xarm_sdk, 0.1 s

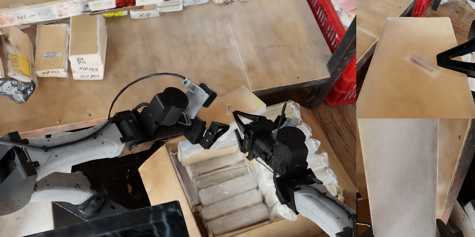R 333 70 375, 44 85 -28, -25 -18 -95, 38. L 303 131 395, 72 -48 -51, -41 -88 25, 98. Camera -119 -2 1261, 39 21 -90, 47 -88 0
right.set_servo_cartesian([333.0, 69.9, 374.9, -106.5, 7.5, -29.8])
right.set_gripper_position(332)
left.set_servo_cartesian([302.9, 131.0, 395.4, 153.7, -55.5, -2.7])
left.set_gripper_position(850)

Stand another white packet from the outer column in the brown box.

right.set_servo_cartesian([331.5, 69.2, 373.0, -107.5, 7.1, -30.3])
right.set_gripper_position(141)
left.set_servo_cartesian([296.3, 148.4, 430.1, 155.0, -54.6, -3.8])
